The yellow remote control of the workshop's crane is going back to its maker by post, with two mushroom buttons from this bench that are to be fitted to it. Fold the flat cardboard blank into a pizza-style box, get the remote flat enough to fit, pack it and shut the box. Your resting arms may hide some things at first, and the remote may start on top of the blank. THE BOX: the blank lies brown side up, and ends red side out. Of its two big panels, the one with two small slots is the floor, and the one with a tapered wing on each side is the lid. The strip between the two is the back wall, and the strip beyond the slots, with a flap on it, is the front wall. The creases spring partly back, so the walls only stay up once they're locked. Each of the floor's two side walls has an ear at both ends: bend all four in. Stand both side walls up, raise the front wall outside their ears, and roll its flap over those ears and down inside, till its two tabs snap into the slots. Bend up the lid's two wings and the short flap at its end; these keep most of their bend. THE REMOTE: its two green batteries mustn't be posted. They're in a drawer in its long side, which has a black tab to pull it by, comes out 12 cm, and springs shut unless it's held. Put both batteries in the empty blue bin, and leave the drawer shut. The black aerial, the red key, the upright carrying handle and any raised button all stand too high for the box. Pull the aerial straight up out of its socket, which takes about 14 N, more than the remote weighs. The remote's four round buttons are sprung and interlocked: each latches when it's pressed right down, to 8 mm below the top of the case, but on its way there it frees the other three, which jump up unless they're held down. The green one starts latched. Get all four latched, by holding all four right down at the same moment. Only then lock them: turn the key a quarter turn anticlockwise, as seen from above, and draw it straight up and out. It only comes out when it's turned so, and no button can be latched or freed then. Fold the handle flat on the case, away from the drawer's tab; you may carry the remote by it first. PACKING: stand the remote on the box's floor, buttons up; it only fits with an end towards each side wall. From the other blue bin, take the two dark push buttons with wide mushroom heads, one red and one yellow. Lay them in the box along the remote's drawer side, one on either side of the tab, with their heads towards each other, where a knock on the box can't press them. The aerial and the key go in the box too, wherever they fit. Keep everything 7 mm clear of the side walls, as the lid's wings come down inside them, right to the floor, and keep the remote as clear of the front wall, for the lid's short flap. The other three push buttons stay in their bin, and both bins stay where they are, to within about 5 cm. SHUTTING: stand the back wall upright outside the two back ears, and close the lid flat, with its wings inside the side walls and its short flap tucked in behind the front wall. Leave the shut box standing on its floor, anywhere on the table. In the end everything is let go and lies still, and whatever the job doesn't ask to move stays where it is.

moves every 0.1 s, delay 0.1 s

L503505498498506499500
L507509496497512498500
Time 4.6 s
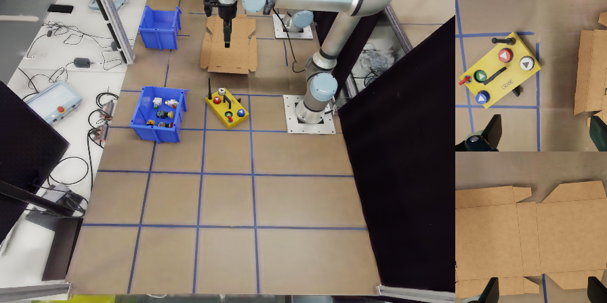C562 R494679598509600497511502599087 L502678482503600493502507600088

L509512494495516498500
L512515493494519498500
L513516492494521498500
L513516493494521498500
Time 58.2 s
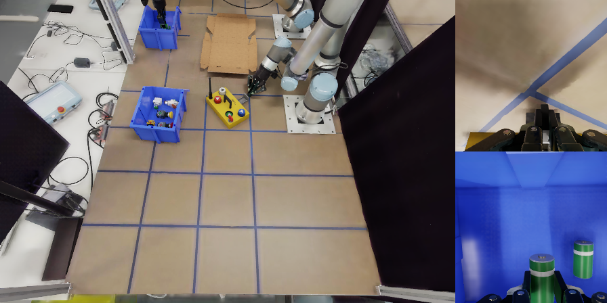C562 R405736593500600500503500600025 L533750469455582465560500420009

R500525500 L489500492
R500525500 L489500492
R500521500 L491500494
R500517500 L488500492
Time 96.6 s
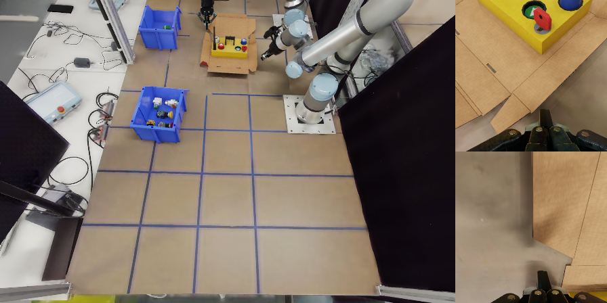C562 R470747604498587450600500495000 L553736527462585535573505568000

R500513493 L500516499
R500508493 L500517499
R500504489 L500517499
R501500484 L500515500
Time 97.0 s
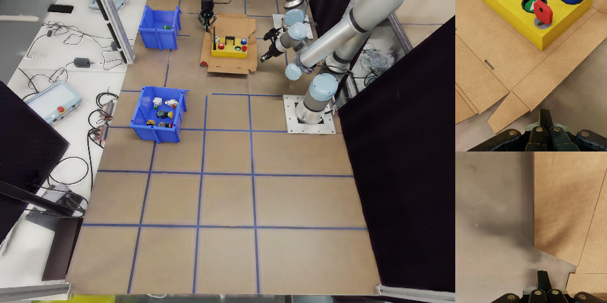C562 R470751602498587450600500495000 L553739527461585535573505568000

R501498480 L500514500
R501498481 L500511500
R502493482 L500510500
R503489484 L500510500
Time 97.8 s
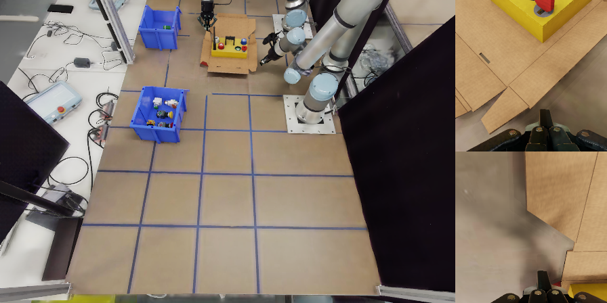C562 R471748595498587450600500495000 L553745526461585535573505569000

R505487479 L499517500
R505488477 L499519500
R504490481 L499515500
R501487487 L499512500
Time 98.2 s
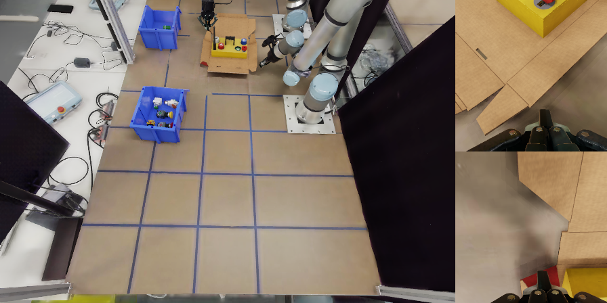C562 R473744590498587450600500495000 L553749526461585535573505569000

R499484494 L499508501
R497481499 L499505501
R495478502 L499504501
R494477504 L499503501
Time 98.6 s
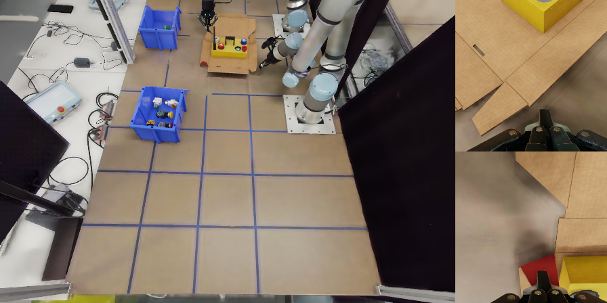C562 R473741589498587450600500495000 L553751526461585535573505569000

R494476505 L499503501
R495480505 L499502501
R495486498501494501500 L493501502
R494493491502487502500 L488501503
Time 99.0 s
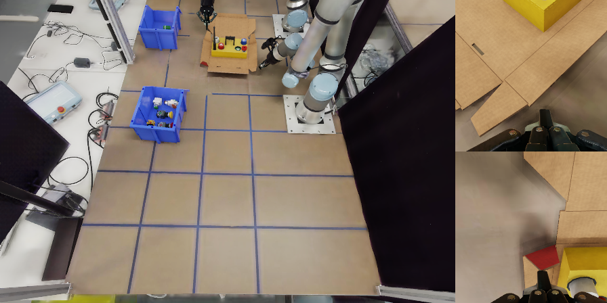C562 R471736590498587450600500496000 L553752526462585535573505569000

R495497489502486503500 L487500503
R495501484503482503500 L485496503
R495502482503480503500 L484492502
R495503483503481503500 L485490502
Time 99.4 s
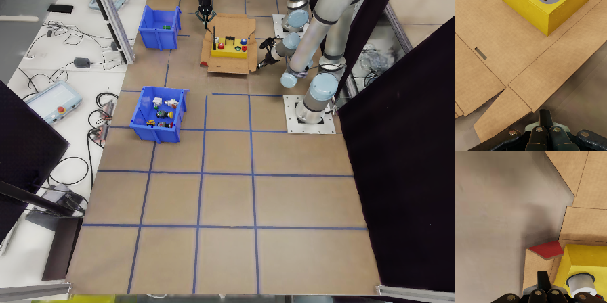C562 R470735588502588452600502506000 L550752527462585535573504569000

R495503481504479503500 L484487502
R494504480504477503500 L484486502
R495503483503480503500 L486488501
R495503482504479503500 L493492496
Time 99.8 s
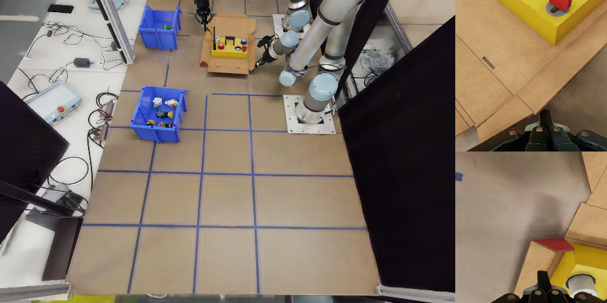C562 R469735583508589456596504526000 L546749527462585535573504569000

R495504481504478503500 L500497491
R495503483503481503500 L504500490
R495504481503479503500 L508502486
R494504481503478503500 L510503485
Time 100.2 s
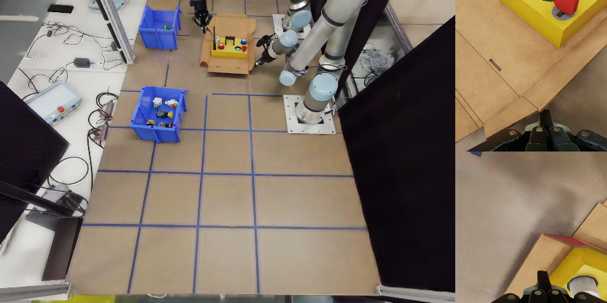C562 R468736579512591460591506540000 L546748526462585535573504569000

R495503483503480503500 L509503486
R495503482504480503500 L507501484
R495503481504479503500 L503499482
R495503482504481503500 L501497482
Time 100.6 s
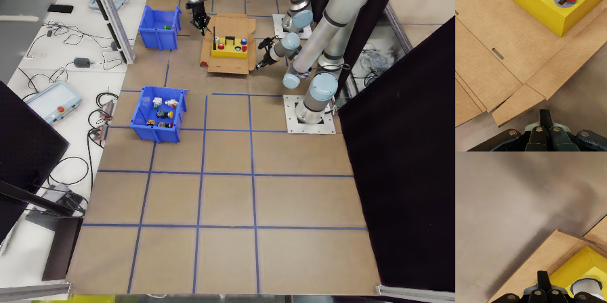C562 R466737575516592464583507555000 L548749522462585535573504569000

R495504482504479503500 L499496481
R495504481504479503500 L498496479
R495504483503480503500 L498496481
R495504483503480503500 L493496487
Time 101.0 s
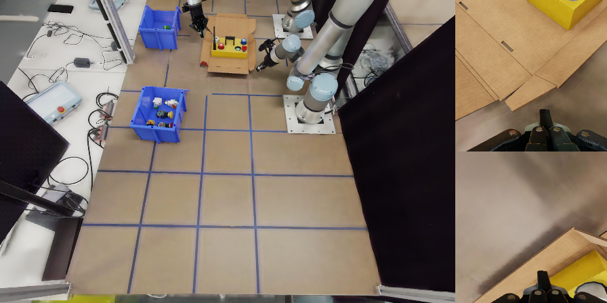C562 R465737571519594471572507569000 L548748517461585535573505569000

R495504483503481503500 L488497494
R495503483503480503500 L483497501
R496503486503484502500 L484498503
R496503485503484502500 L484494507
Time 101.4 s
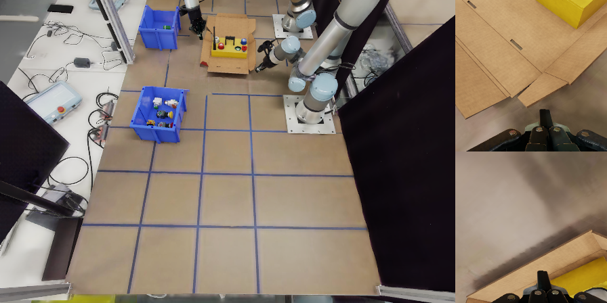C562 R464738568521595476560507580000 L546747515461585535573504569000

R496503485503484502500 L486492509
R495503484503482502500 L486489512
R494504482503479503500 L488488515
R494504480504477503500 L490488517
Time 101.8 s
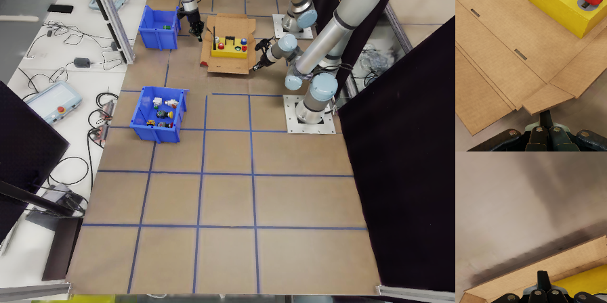C562 R463739564522596482549505587000 L542746517462585535573504569000

R495504482503480503500 L492491515
R494504481504479503500 L493492515
R494504480504478503500 L494492516
R495503483503480503500 L495494514
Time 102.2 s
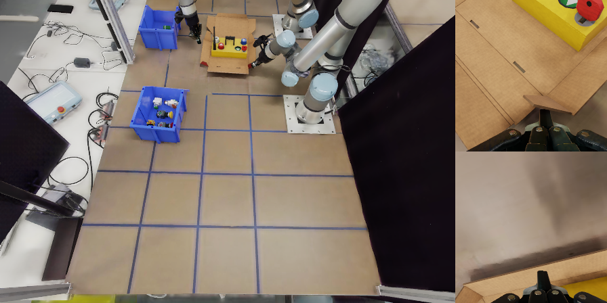C562 R461739559522597489530504595000 L540743521461585535573504569000

R495503481504479503500 L497491509
R494504480504477503500 L499488504
R495503483503480503500 L500488501
R496509487502485502500 L500489499
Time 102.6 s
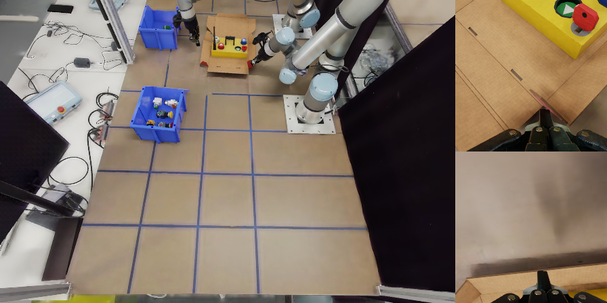C562 R460740556521598495515502599000 L539742522462585535573504569000

R498514492501491501500 L500491499
R499519495501495501500 L500493499
R500523497 L500493499
R501525498 L500494499
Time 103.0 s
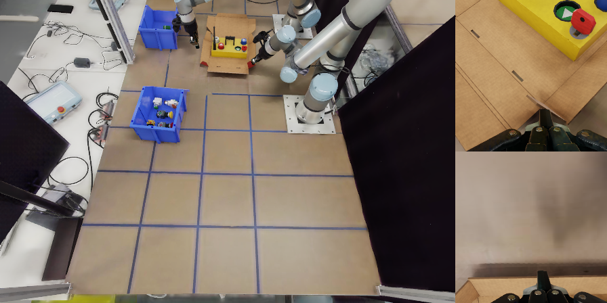C562 R459743553520598499505500600000 L540739522462585535573504569000

R502526498 L500494499
R502526499 L499494499
R502526499 L499494499
R502522499 L500490498
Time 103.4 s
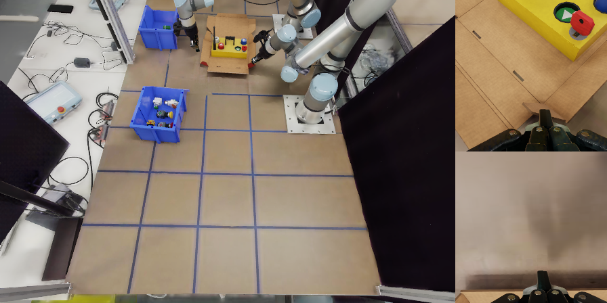C562 R459749553519598499505500600000 L540738522462585535573504569000

R503518499 L500486497
R505512499 L501483495
R508508498 L501480494
R510500498 L500485491501502501522
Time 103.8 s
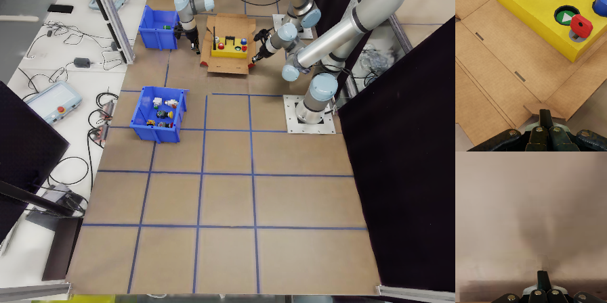C562 R460752553519598499505500600000 L540735521462585535573504569000

R512493498 L497491488501504502522
R513486498 L496496485502506503522
R512484498 L496501485501507503522
R514485498 L495503484502508503533
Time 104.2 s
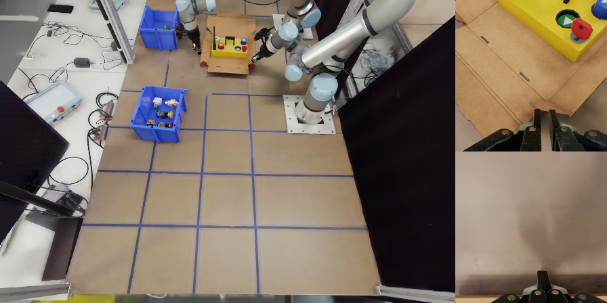C562 R462752553520598499505500600000 L540733518461585537574505567017

R514487498 L495504484501508503522
R514489498 L494504483501508503522
R513490498 L495504484501508502522
R513492498 L495504485501507502533
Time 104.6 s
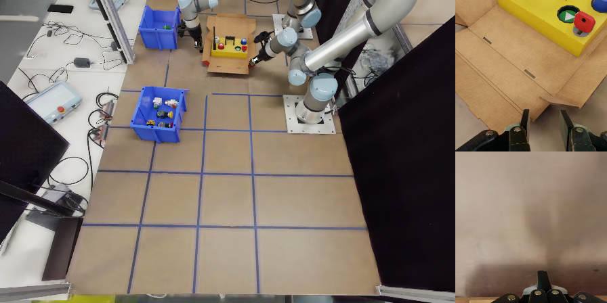C562 R465748553520598499505500600000 L539734514462583540578506562039

R512494498 L495503486501507502522
R511496498 L496503487501506502522
R510497498 L496503488501506502522
R509497498 L496502490501505502511
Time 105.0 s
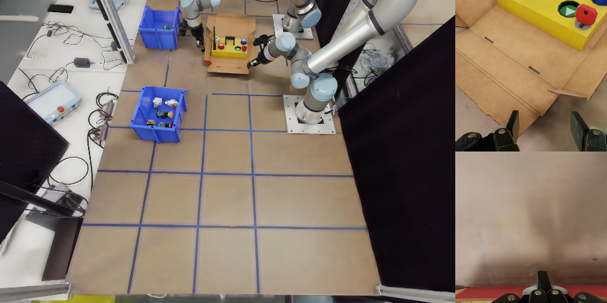C562 R468747553520598499505500600000 L538734511463582543582507557061

R508498498 L497502491501505502500
R507498498 L497502492501504501500
R506498498 L498502493501504501522
R506499498 L498502494501504501522
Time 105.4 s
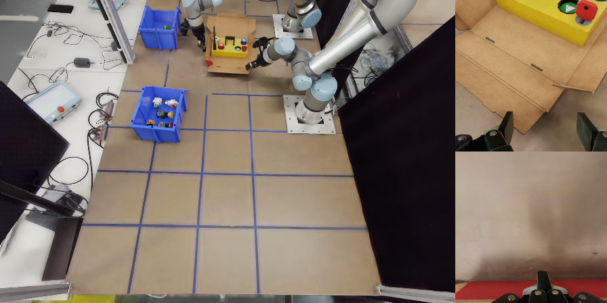C562 R470746553520598499505500600000 L537735508464582545584508554067

R505499498 L498501494501503501522
R505499498 L498501495501503501522
R505499498 L498501495501503501511
R505499499 L498501495
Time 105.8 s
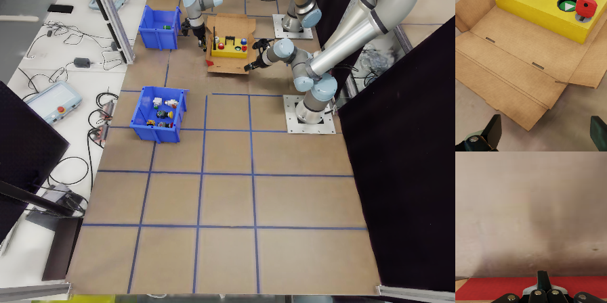C562 R471746553520598499505500600000 L536735507464581547585508552088

R504500499 L498501496
R504500499 L499501496500502501500
R504500498 L499501496
R504500498 L499501496500502501500
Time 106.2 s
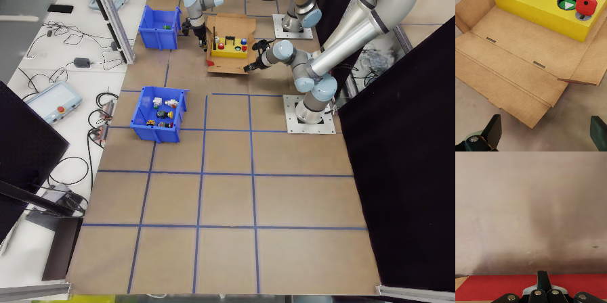C562 R472746553520598499505500600000 L536736506465581548586508550088

R504499498 L499501496
R504499498 L499501497500502500500
R504499498 L499501497501502500500
R504499498 L498501497
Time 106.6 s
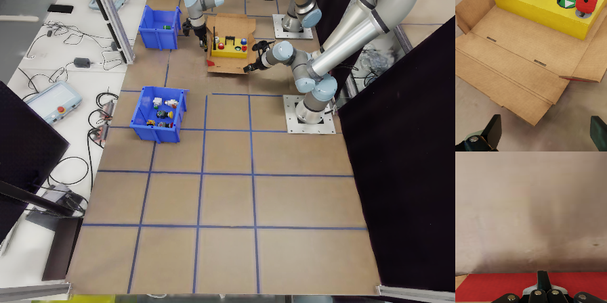C562 R472746553520598499505500600000 L536736505465580548587509549088

R504500498 L498500497501502501500
R503500498 L498500497
R503500499 L499500498
R502500499
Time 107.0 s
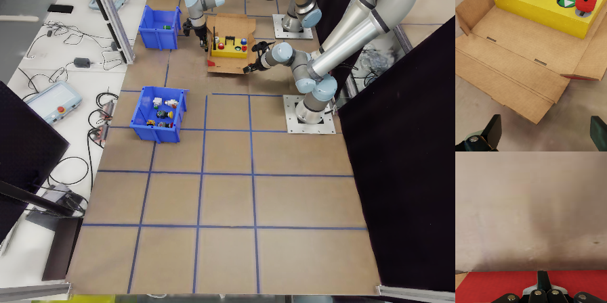C562 R473746553520598499505500600000 L535736504465580549587509548088

R502499499
R501499499
hold
hold
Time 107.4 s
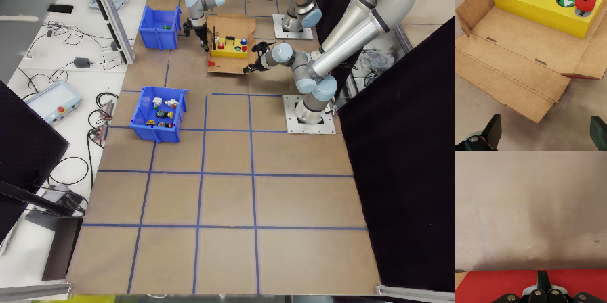C562 R473746553520598499505500600000 L535736504465580549588509547088

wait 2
L500506500
L500512500
L500518500
L500521501
L500523501
